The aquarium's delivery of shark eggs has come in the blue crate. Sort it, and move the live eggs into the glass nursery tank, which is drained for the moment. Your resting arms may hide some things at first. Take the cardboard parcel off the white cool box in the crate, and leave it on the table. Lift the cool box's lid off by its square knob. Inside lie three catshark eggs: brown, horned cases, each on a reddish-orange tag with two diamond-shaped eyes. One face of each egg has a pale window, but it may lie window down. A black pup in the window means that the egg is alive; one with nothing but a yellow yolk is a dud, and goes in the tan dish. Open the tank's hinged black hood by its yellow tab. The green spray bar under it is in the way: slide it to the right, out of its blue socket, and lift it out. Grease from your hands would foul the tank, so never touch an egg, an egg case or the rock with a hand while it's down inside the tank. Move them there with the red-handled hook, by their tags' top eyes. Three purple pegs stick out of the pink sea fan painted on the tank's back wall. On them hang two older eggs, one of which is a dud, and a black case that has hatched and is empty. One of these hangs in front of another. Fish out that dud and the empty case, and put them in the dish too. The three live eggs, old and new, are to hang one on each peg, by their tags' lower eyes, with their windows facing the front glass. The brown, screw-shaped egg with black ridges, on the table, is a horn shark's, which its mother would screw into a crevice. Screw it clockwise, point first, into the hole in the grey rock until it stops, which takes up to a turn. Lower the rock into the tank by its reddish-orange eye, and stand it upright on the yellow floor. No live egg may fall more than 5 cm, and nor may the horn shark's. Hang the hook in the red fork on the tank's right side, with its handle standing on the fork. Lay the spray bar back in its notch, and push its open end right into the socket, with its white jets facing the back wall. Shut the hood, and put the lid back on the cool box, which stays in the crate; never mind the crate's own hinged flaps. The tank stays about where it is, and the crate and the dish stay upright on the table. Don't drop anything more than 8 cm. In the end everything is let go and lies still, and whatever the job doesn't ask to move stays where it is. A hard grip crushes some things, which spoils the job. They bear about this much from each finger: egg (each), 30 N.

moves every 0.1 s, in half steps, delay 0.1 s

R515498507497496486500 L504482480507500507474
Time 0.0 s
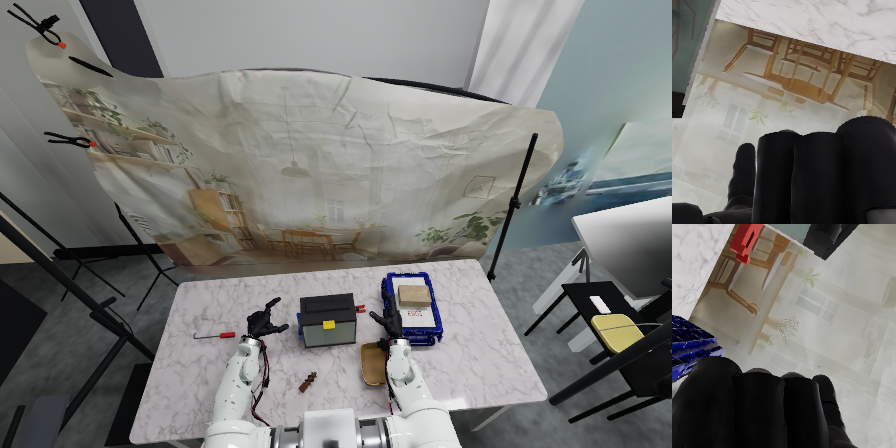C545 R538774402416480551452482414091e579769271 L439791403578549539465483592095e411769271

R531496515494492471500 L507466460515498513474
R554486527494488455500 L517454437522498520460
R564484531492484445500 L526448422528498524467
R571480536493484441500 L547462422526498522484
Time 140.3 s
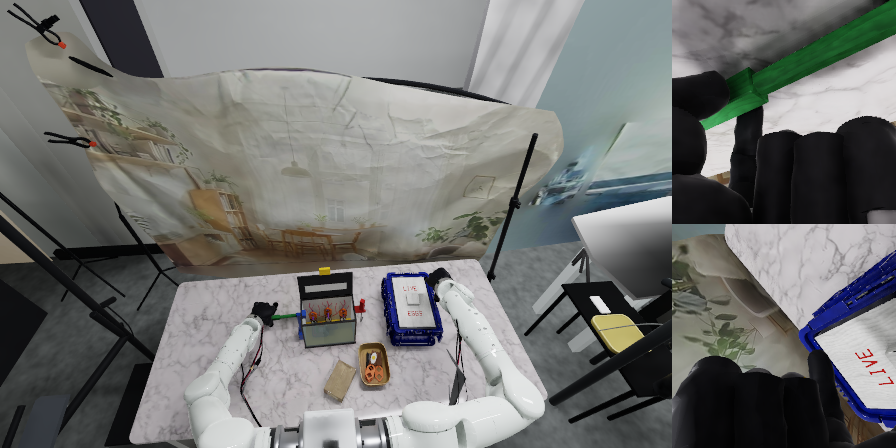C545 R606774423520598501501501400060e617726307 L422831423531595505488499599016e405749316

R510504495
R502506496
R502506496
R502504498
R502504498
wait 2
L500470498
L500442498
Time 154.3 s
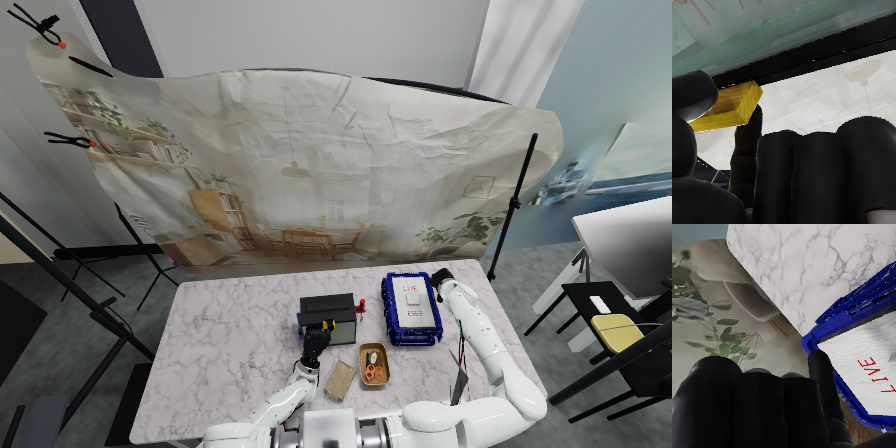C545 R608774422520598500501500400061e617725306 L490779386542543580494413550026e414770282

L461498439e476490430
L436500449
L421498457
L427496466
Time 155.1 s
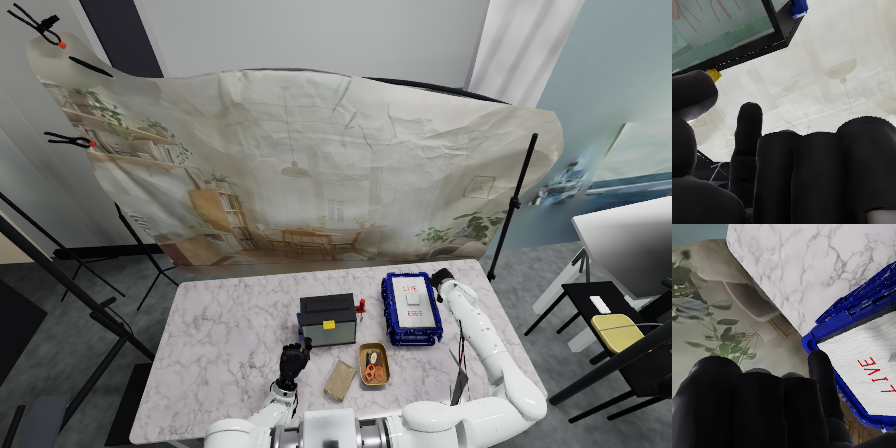C545 R608774422520598500501500400061e617725306 L471779369542543580495414550026e402762263

L492496499
L498494502
L498494502
L498494502
L496494502
L496494502
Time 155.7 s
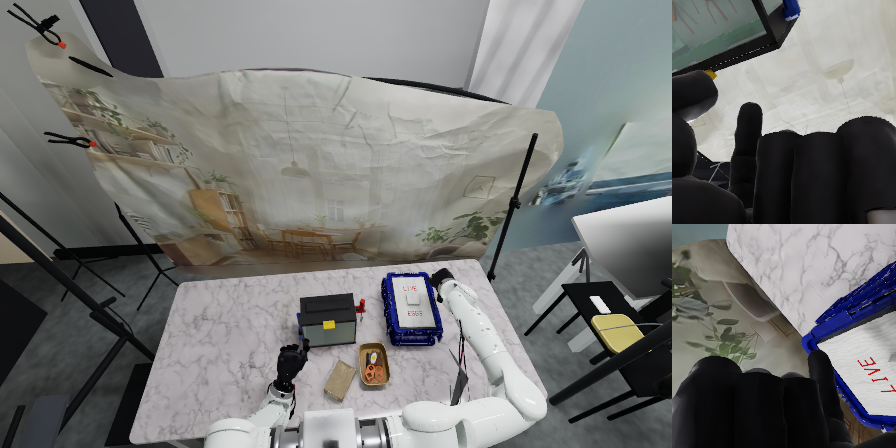C545 R608774422520598500501500400061e617725306 L469779368542543580495413550026e401761262

hold
hold
hold
hold
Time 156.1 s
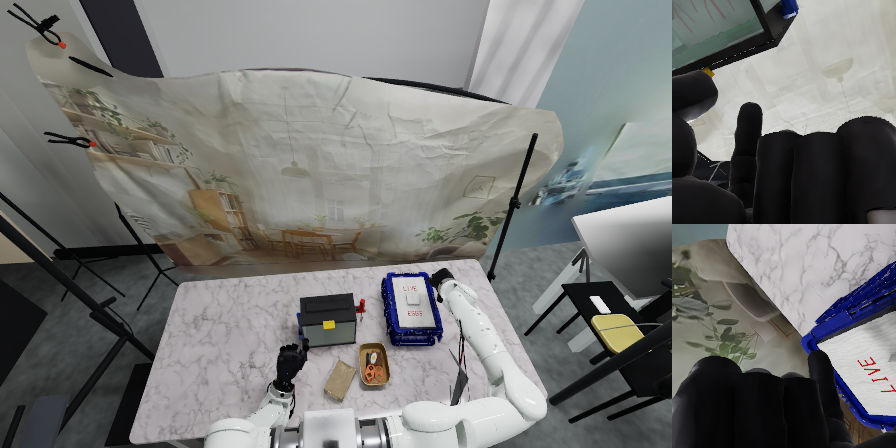C545 R608774422520598500501500400061e617725306 L469779368542543580495413549026e401761262

hold
hold
hold
hold
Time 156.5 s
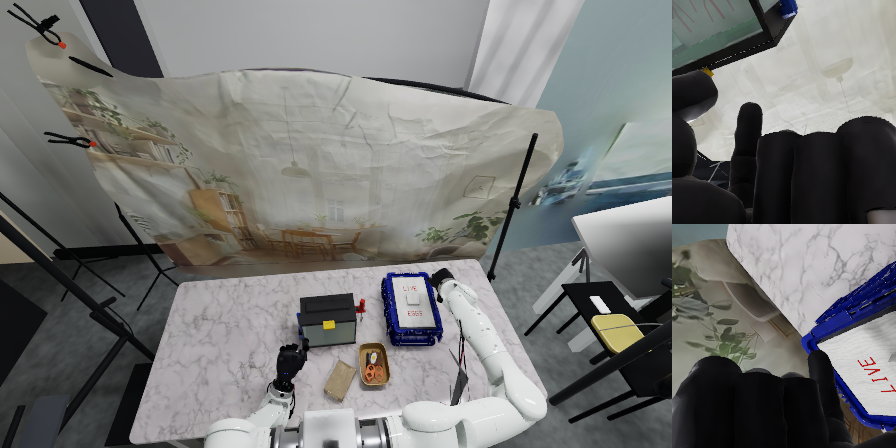C545 R608774422520598500501500400061e617725306 L469779368542543580495413549026e401761262

hold
hold
hold
hold
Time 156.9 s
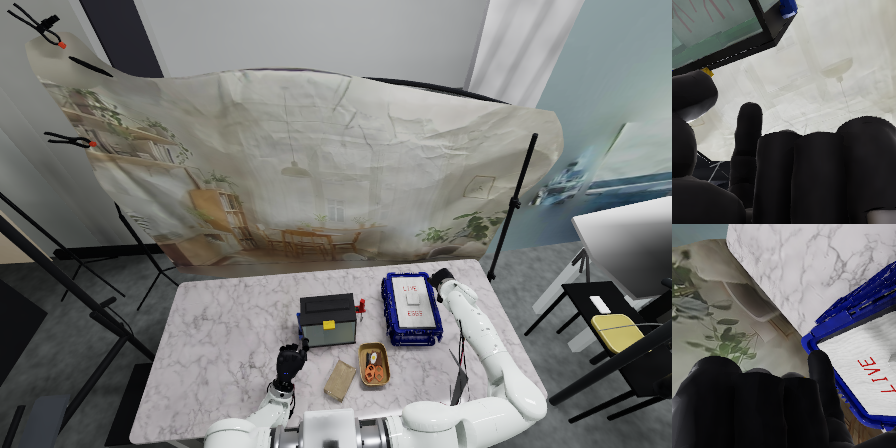C545 R608774422520598500501500400061e617725306 L469779368542543580495413549026e401761262

hold
hold
hold
hold
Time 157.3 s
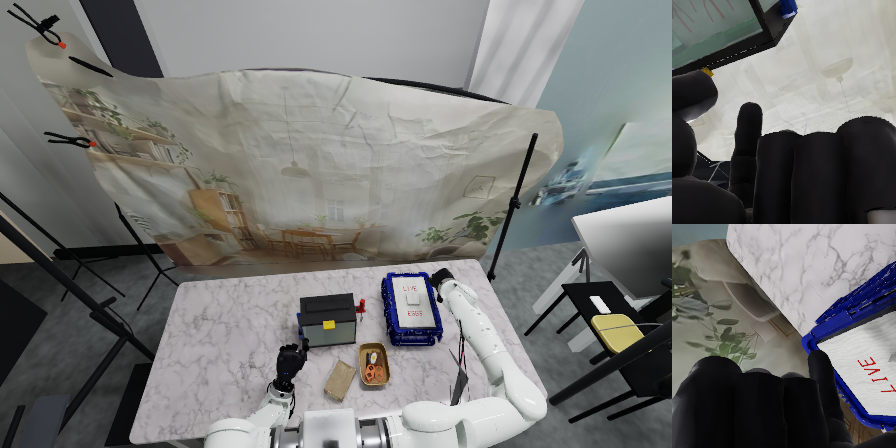C545 R608774422520598500501500400061e617725306 L469779368542543580495413549026e401761262

done
